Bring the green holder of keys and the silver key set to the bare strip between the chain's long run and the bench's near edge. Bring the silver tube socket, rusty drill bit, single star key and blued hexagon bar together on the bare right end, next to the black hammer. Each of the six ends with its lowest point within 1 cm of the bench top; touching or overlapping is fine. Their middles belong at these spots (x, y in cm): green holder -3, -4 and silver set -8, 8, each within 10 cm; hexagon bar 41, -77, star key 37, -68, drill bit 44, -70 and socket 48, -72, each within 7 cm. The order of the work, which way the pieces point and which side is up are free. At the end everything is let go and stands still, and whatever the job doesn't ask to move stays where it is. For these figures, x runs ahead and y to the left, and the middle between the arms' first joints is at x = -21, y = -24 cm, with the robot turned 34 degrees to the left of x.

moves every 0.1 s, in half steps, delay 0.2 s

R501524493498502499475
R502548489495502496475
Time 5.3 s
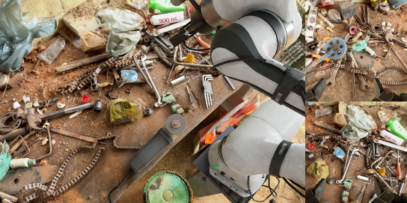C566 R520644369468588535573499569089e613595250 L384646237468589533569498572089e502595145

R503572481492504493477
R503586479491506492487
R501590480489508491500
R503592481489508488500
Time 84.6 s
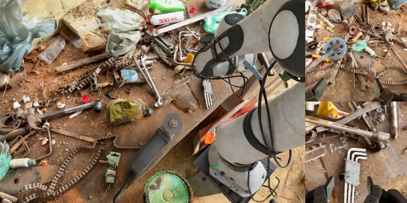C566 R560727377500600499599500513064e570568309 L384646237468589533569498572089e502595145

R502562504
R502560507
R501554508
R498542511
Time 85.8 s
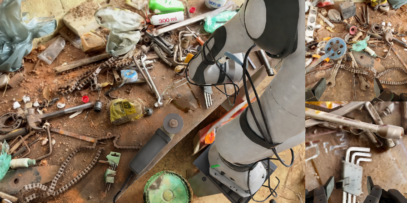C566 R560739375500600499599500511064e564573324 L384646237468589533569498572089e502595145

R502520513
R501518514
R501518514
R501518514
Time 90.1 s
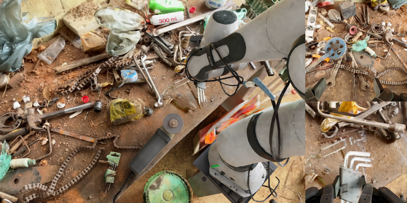C566 R547718370499600498600502507042e573567296 L384646237468589533569498572089e502595145

R414476455501512498490
R413476457501512498490
R412476455501512498490
R414476455501514498490
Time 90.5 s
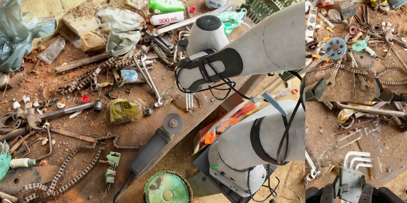C566 R535715362499600499600501503042e574567289 L384646237468589533569498572089e502595145

R414478452500514500490
R414478450500514500490
R413480448500514500490
R414482444501514498490
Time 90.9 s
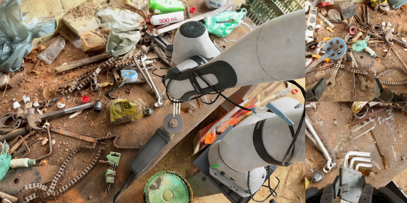C566 R523713355499600499600501497042e575567285 L384646237468589533569498572089e502595145

R413484441501514498490
R415484440501514498490
R417486437500514500490
R417488434498514499490
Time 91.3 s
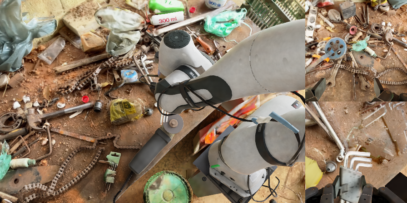C566 R512712346499600499600501491042e575568283 L384646237468589533569498572089e502595145

R418490432498514499490
R418492429498514499490
R415494427498514499490
R414498426498514499490
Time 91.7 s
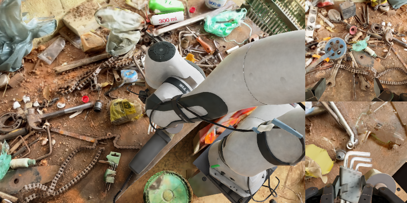C566 R503711336499600500599501485042e574568282 L384646237468589533569498572089e502595145

R412502424497514497490
R410504420496514499490
R410508420494516498490
R409510419494516498490
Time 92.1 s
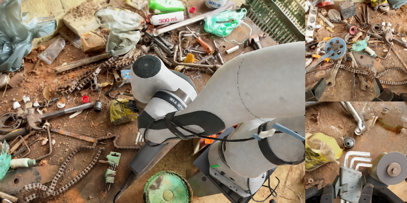C566 R493710326499600502598502479042e573568281 L384646237468589533569498572089e502595145

R407514417494514498490
R406516416493514499490
R406520416494514500490
R406522416496514499490
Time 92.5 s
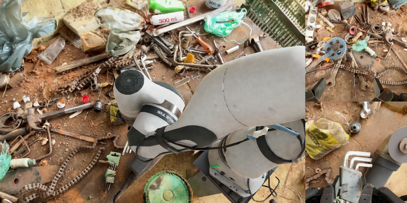C566 R484710315499600501596501472042e568568282 L384646237468589533569498572089e502595145

R405524418497512500490
R403526416497512500490
R400528417496512502490
R400528417495512503490
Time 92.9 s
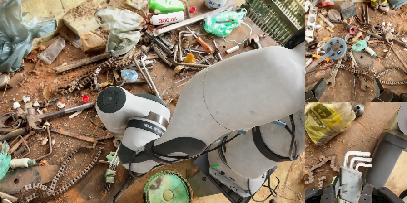C566 R475712304500600502594500465042e561568286 L384646237468589533569498572089e502595145

R399530412493512502490
R398530410493512502490
R400530408493512502490
R399530405492512503490
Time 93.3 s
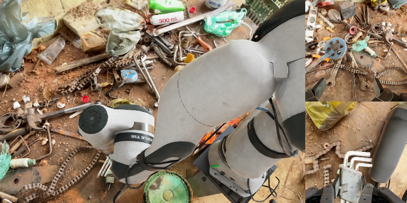C566 R465714295500600503592501460042e552569292 L384646237468589533569498572089e502595145

R401530407493512502490
R402530408493512502490
R404532412494510500490
R407536415494510498490
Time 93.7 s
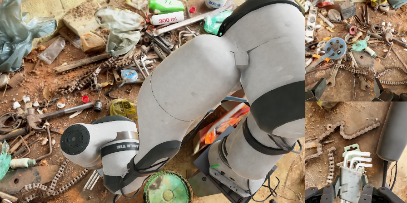C566 R455717283499600502590502456042e542572298 L384646237468589533569498572089e502595145

R409538419494510498490
R411552423497510497490
R415564427497510497490
R421574432498510499490
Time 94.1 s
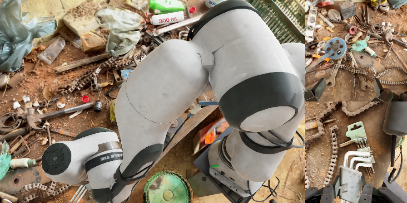C566 R445720272499600500588502452042e531577300 L384646237468589533569498572089e502595145

R440562451497508497490
R452566467498506499490
R463566481e440550487
R469564487e448544481
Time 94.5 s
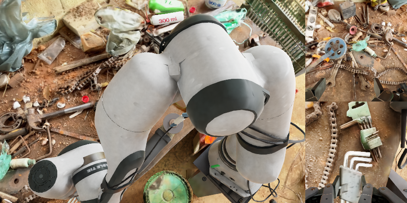C566 R438726264499600500586500449042e521584300 L384646237468589533569498572089e502595145

R472562484
R474550478
R476544479
R475540483
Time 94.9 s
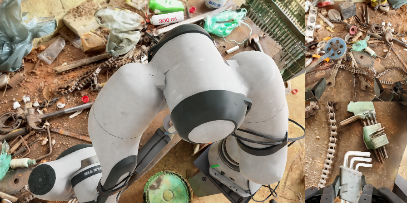C566 R436733264501600501586500449042e516588298 L384646237468589533569498572089e502595145

R478540486e472528481
R478540486e471528478
R480534483
R482534482
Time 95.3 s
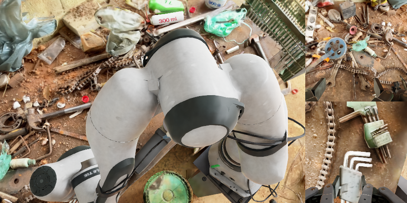C566 R436736263500600501586500448042e514590297 L384646237468589533569498572089e502595145

R482534482
R482532484
R483530486
R483526486e479522487
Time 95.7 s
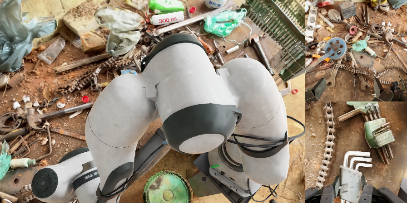C566 R435738263500600502585501448042e513591295 L384646237468589533569498572089e502595145

R482524484e481520489
R483522483
R484520481
R488520487
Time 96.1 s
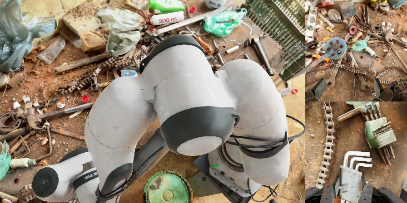C566 R435739263500600501585501447042e512591295 L384646237468589533569498572089e502595145

R491516492
R494510498
R497504500
hold
